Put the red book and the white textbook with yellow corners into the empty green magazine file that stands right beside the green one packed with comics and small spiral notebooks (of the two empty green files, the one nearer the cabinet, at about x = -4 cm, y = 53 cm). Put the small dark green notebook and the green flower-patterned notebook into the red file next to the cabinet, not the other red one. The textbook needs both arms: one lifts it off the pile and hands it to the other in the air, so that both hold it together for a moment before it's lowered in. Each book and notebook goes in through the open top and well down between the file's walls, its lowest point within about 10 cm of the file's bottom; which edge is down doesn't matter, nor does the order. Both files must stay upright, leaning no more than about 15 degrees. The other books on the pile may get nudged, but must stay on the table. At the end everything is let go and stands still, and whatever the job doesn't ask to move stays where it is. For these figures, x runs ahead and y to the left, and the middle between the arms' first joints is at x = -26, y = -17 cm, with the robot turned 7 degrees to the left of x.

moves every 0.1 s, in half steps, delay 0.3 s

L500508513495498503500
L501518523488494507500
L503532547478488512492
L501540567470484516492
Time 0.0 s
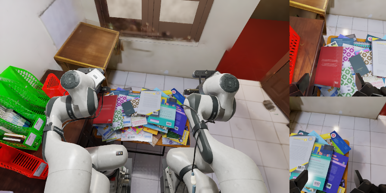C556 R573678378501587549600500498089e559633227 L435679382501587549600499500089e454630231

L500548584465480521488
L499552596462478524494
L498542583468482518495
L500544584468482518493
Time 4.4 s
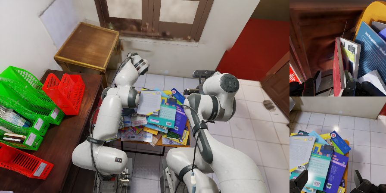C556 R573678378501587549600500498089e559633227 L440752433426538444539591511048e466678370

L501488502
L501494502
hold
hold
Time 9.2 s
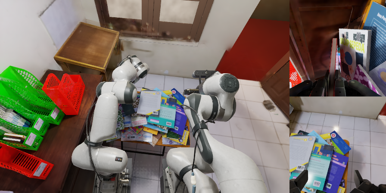C556 R573678378501587549600500498089e559633227 L438750423424536446538592507013e463662368

L518470476
L513472477
L509474478
L509476478
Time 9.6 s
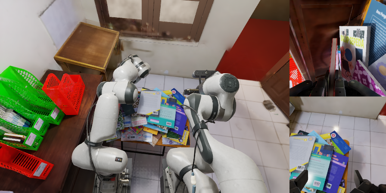C556 R573678378501587549600500498089e559633227 L441748422424536446538592508013e464661367

L509476478
L508478481
L505484485
L501490488
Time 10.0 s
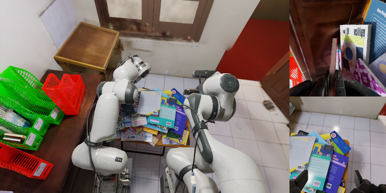C556 R573678378501587549600500498089e559633227 L441748422424536445538592508013e464661367

L498498493
L499502498
L498506501
L499506504
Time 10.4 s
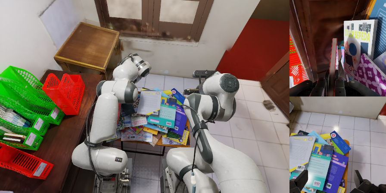C556 R573678378501587549600500498089e559633227 L442745420425536444537592509013e464658366

L499506504
L498504506
L498504506
L498504506
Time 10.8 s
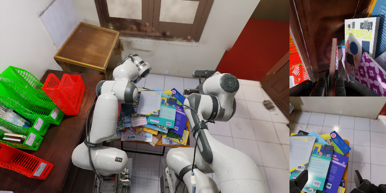C556 R573678378501587549600500498089e559633227 L442745419425535444537593509013e464657366

L498504506
L500504506
L500504506
L501504504
L501504504
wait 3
L503484490504498501490
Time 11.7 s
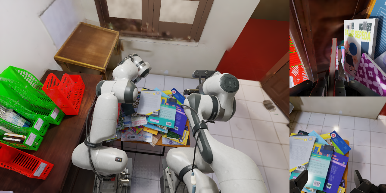C556 R573678378501587549600500498089e559633227 L442745419425536444537592509013e464657366

L504468478508496502490
L507444461513492504490
L509422442518490503490
L507416435518490503490
L503410428520490504490
L500412423522490504490
L497414418522488504490
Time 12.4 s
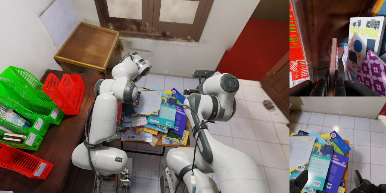C556 R573678378501587549600500498089e559633227 L444739417427538443535592517013e464651363

L496434430518492503490
L492436429518492503490
L490434426519492506490
L490428420523490507490
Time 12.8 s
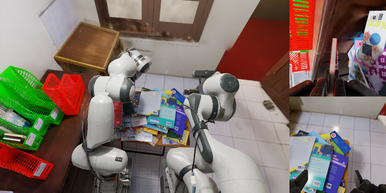C556 R573678378501587549600500498089e559633227 L445727409430542443532591527013e462638356

L493440433520492504490
L489438430522492504490
L484436428522492504490
L480430421526490505490
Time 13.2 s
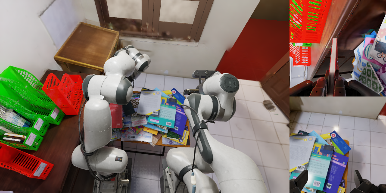C556 R573678378501587549600500498089e559633227 L444718402431545443527589537013e460628347

L482444432520492504490
L479440431522492504490
L475438430524492505490
L472434427526490505490
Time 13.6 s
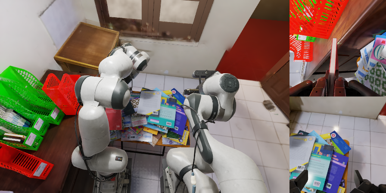C556 R573678378501587549600500498089e559633227 L442708394433548444523586546013e458619337

L476448439522492504490
R491506508499500498500 L473444438524492505490
R485512514495500494500 L468442438526492505490
R477518522493500494500 L463438435527492506490
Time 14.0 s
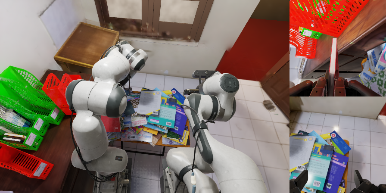C556 R573678378501587549600500498089e559632227 L439699386434551445518582554013e456612325

R479516523493502494500 L470450445524494505490
R471522535492502491492 L466446444524496505490
R464526546489502488492 L464442446526496505490
R457530554487502486494 L458436444527496506490
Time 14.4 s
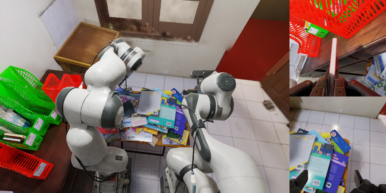C556 R571680379502588547600498499089e559631229 L435690379434554447512577563013e454607313

R464524550489502488500 L463446456524498505490
R463530556487502486494 L458440458525498507490
R460534559486502483494 L454436459526500510490
R454540566485502481493 L447428459528500512490
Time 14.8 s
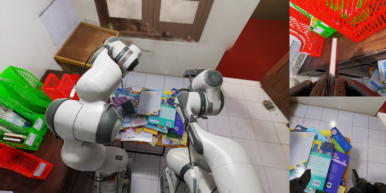C556 R566685383506590543600493500081e558625235 L431682372435557450508571570013e453604300

R460532557488502484500 L456440466524502511490
R462536560486502483494 L453434467524502511490
R461540561487502481494 L449430468526504512490
R457544567487500480494 L443422468528504512490
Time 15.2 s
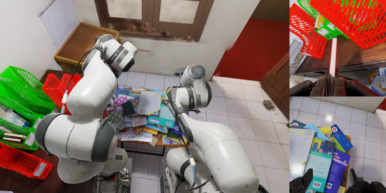C556 R560690389513592536599486501074e556617245 L426673366435561454505563577013e451604287

R466536559490502485500 L451434475522506509490
R465542561491502483493 L449432476522508509490
R467544563489502482493 L446430480524510509490
R459550567489500480494 L439422482526510510490
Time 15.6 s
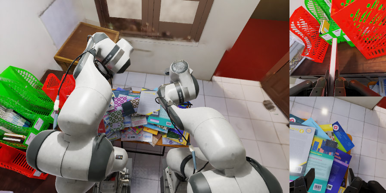C556 R553697395520593530597478503068e554610258 L420664362433563460501554584013e450605275

R466540559491500483500 L448436487522510509490
R462542558491502483494 L443434489525512507490
R460544557491502481494 L438434492527514508490
R456548558490504478495 L429426494529516508490
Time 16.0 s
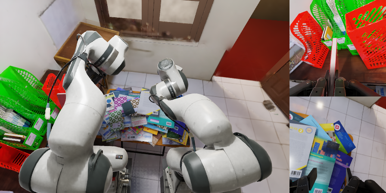C556 R548703400527593525596471505061e551606271 L414656358431564466500546589013e450608266

R463538547491504481500 L441438495522514509490
R458538550491504481494 L437440496525516507490
R458538552492504479494 L429442500527518508490
R450542556490504476495 L418438503531518509490
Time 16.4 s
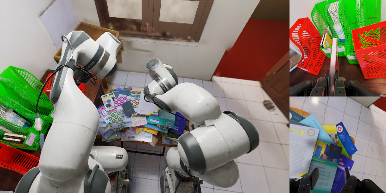C556 R540711407535591522592462509055e550604287 L405646355429567477501534594013e449612255

R459534548493504481500 L433448501525516507490
R452538550494506479500 L429452500527516506490
R447538551494506477500 L424454503529518507490
R437540552495504474500 L410452507532518505490
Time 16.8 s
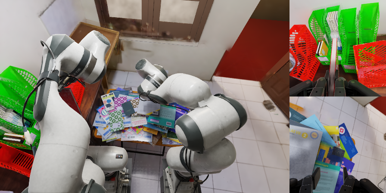C556 R534716412543588519588455511048e549605301 L397640354428568487505524597013e447616248

R445532544497504480500 L427460506526516505490
R441536545497504480500 L426464505526516504490
R443536546499504477500 L422464508528518504490
R437536550500504473500 L409464511532518503490
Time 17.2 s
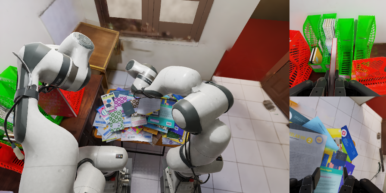C556 R526723418553583516583445512048e548610319 L385634353428569501510509599013e445622240

R446532542500504477500 L426468510528516504490
R441538543500502477500 L454472507519512506490
R443540546501500475500 L481476509510510507490
R437542550502500471500 L495476515505508510490
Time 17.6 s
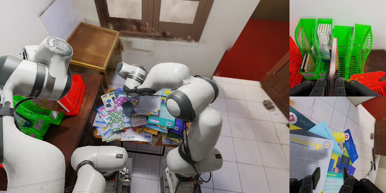C556 R517729422561578515577438514048e544618332 L373632353430570514515496599013e443627234

R451532540503502476500 L497476518505506510490
R449538539503500476500 L497476518505506510490
R448542541505498474500 L497474516505504510490
R445542544506496473500 L499478512503504509490
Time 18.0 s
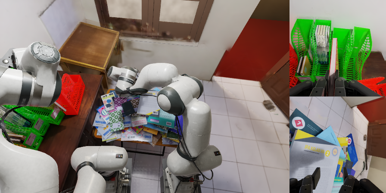C556 R508735427568571516569430516048e536628343 L369631352431570519518491598013e442630231

R454534536505498476500 L500484508503502505490
R457532533507500477500 L501492504
R466526532506500479500
R470520531506498481500
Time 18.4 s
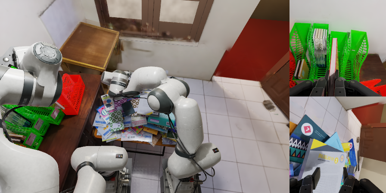C556 R500742431575564518561423518048e527639349 L369629353429567521520490598013e442630231

R475516528505498485500
R479510523504498487500
R484504520502498486500
R488498519501498488500
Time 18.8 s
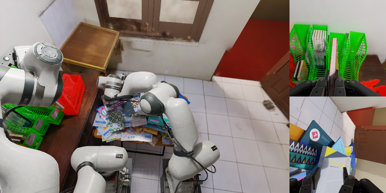C556 R494749433579557521554418518048e518650352 L369628354429567522520490597013e442630231

R488498519501498488500
R489498517501498488500
R489498517501498488500
R492494514501498490500
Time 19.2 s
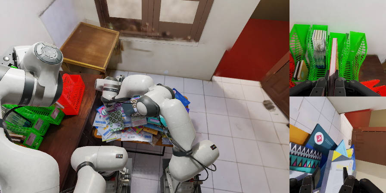C556 R492752435581554522551416517048e514656352 L369628354429567522520490597013e442630231

R496492513501498490500
R501488511500500492500
R503484511500500492500
R503484509500500494500
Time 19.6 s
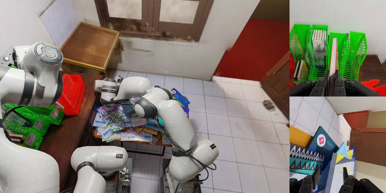C556 R490753436582552523549415517048e512660352 L369628354429567522520490597013e442630231

R502484509500498494500
R500486506
R499492504
hold
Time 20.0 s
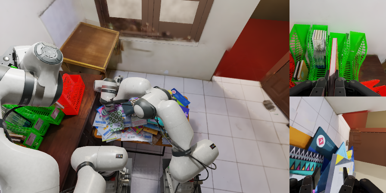C556 R490753436583551523548414517048e511661352 L369628354429567522520490597013e442630231

hold
hold
hold
hold
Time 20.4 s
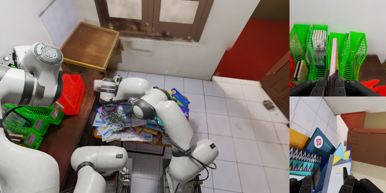C556 R489751437584549524546413517048e510662352 L369628354429567522520490597013e442630231

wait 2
R504504499 L490500497496500499490
R508510500500498500500 L481500494492498498490
R516520503499494502500 L456500495490498497490
R524530505501490502500 L434498497486498498490
R527538506501488502500 L413498504485500500490
R529540507501486504500 L402498515487500500490
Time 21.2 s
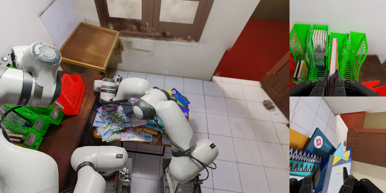C556 R490752437584549524546413517048e510662352 L368628353429567522520489597013e442629232

R526534504503488505500 L412496522491502502490
R527522502502490507500 L411496526493502502490
R525512501504492507500 L409494527493504504490
R523504500504494507500 L417494526494504505490
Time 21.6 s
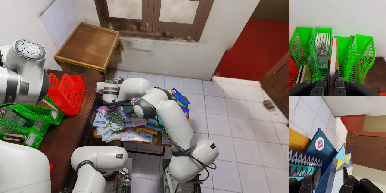C556 R493757439584548527544412520048e512662353 L357629353430569518517492598013e440627235

R527500502505496506500 L418506524494504505490
R531498501505498506500 L422518523495504503490
R533500501504498507500 L441542518495504503490
R534500504506498508500 L459562513495504503490
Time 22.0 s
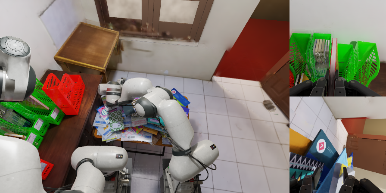C556 R496760440583548529543412522048e514662354 L344630355430570517517493598013e437623240

R536500504506498508500 L481578507496504505490
R535500502506498508500 L499590504497504503490
R528500498504498507500 L509578498
R520498496504496507500 L515580492
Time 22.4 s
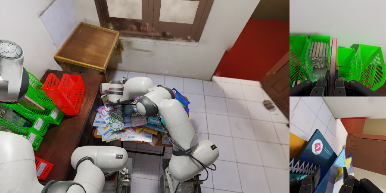C556 R500760442583548529543412522048e515660354 L336637358431570516518495598013e435620243

R512498493505496506500 L518582489
R509498492505496506500 L519576487
R507490492508498500493 L521582485
R509480492510498495493 L521584485
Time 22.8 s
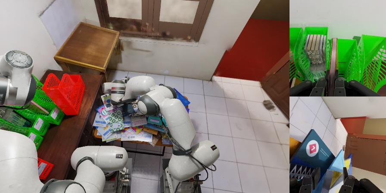C556 R503760443583548529543412522048e517659355 L336649359431570516519497598013e436621243

R509472492512498487482 L517578486
R512464489514498481488 L515570486
R510462486514498479472 L510546486
R512464487514500479482 L506524487
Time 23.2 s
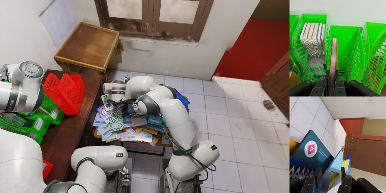C556 R504759444583546531541411521040e517659355 L339660359430570515519497598013e438621241

R512472489513500485471 L503508488503500503515
R512480489511502491479 L501502488503500503515
R509480490507502496485 L501502488503500503515
R509474490504502499485 L502506486502500501506
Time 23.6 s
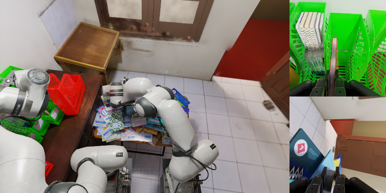C556 R505754443587535534531407518018e514659353 L340667358431570516519497598013e438622240

R509468492504502499485 L504510487
R509464492 L507512492
R507458492 L506512495
R507456492 L504508499
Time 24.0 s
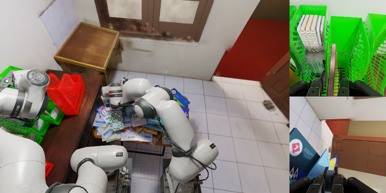C556 R505752443588532535528405516015e513660352 L339666358430569517519496598028e439622240

R507456490
R507456490
R508462488
R508466486
